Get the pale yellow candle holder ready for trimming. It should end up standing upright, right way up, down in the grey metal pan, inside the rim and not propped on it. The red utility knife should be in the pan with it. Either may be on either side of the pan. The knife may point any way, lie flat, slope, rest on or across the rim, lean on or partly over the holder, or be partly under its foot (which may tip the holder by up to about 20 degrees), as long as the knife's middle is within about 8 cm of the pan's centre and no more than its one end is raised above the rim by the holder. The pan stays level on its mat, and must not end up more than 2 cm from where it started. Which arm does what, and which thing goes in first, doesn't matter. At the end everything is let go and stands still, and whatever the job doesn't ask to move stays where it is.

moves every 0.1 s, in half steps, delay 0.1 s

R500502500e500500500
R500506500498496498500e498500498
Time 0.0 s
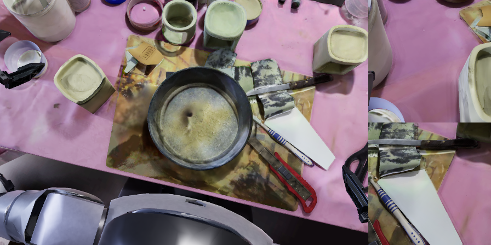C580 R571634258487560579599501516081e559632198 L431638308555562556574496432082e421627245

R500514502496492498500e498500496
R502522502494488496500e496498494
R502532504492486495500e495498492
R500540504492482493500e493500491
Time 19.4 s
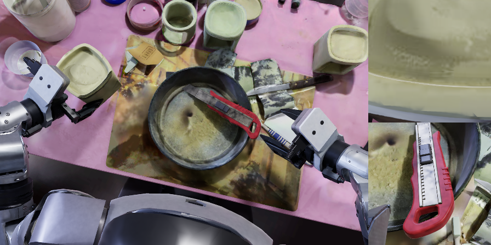C580 R537650277442562552567500575055e571623209 L455658296558562553567500426076e431640229

L574490474498522500490
L579494470498522500490
L574496472498520500490
L577500470498522500490
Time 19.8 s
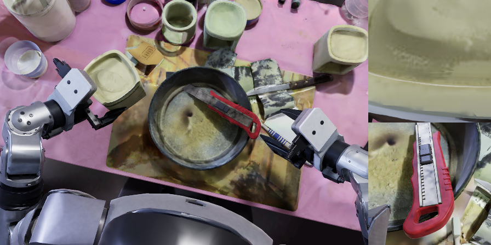C580 R537650277442562552567500575055e571623209 L467655292565561545557500418076e431640231

L577504468496522500490
L573504468496520500490
L573506466498520500490
L575508464498520502490
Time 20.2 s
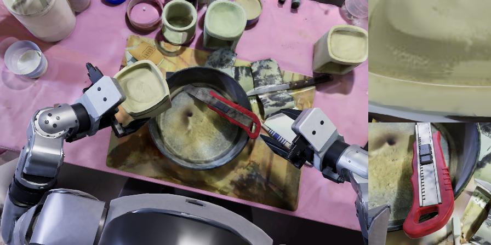C580 R537650277442562552567500575055e571623209 L480654287570561537547499412076e432642234

L571508465498520500490
L569510461498520500490
L570512457498520500490
L571518459498516500490e487486537
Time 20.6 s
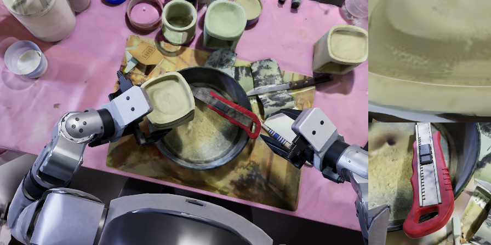C580 R537650277442562552567500575055e571623209 L490656283573562530538500407076e434643239

L574522456496512498490
L555536468496506494490
L530552478
L513556493
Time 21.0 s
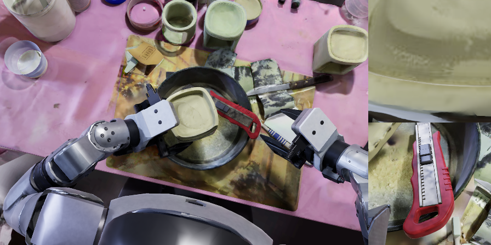C580 R537650277442562552567500575055e571623209 L500661277574563523532498405076e433642242

L510548501
L512536499
L510532497
L508522495
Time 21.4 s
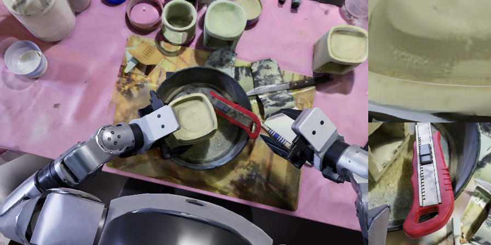C580 R537650277442562552567500575055e571623209 L500670277574563524532498405076e432641239

L509516493
L511506493
L510502495
L510500495500502498514
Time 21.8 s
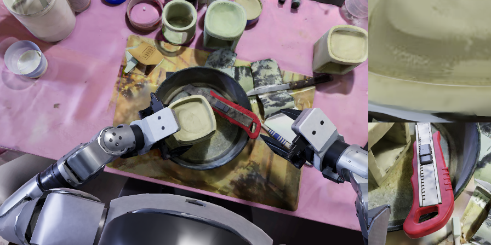C580 R537650277442562552567500575055e571623209 L500673277574563524532499405076e432641238

L509498493500502498506
L509500493500502498505
L505506490
L503506492
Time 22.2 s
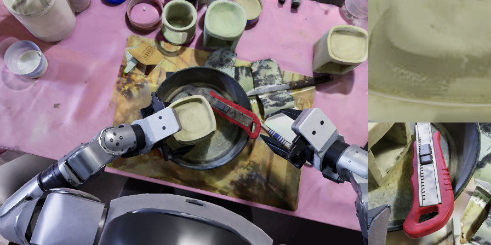C580 R537650277442562552567500575055e571623209 L501672277575561525532499405080e432641238

L500506494
L489496493
L479488490
L467472487
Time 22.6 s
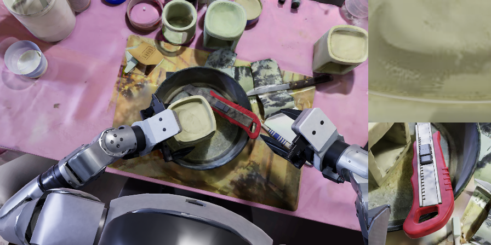C580 R537650277442562552567500575055e571623209 L500672276575562524531499405081e431641237

L463462489
L455448488
L451440490
L448430492e458432471
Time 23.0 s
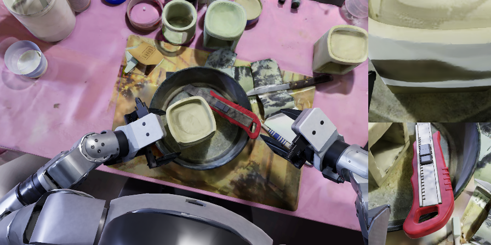C580 R537650277442562552567500575055e571623209 L492667273574563523531498405081e426634233

L450426492506500496500e464428467
L472444500506500496500
L491466507506500496500
L499486508
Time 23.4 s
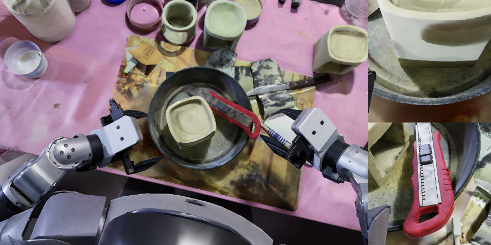C580 R537650277442562552567500575055e571623209 L485658271574562524532499405081e421625227

L498496502
hold
hold
hold
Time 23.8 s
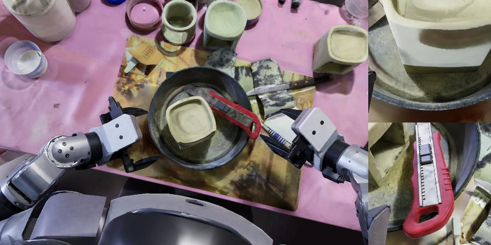C580 R537650277442562552567500575055e571623209 L485656272575562524531500405081e421625228

hold
hold
hold
hold
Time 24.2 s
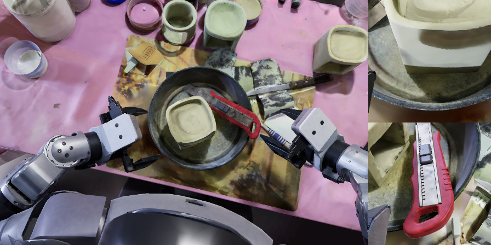C580 R537650277442562552567500575055e571623209 L485656272575562524531500405081e421624228

hold
hold
hold
hold
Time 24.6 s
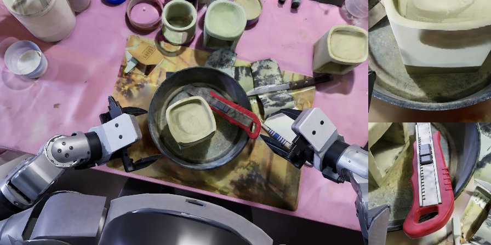C580 R537650277442562552567500575055e571623209 L485656272575562524531500405081e421624228

hold
hold
hold
hold
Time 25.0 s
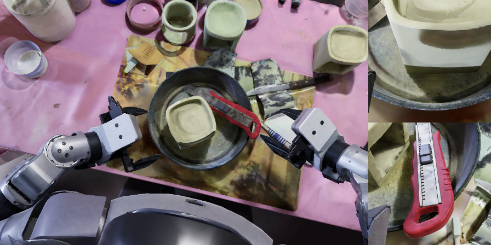C580 R537650277442562552567500575055e571623209 L485656272575562524531500405081e421624228

done
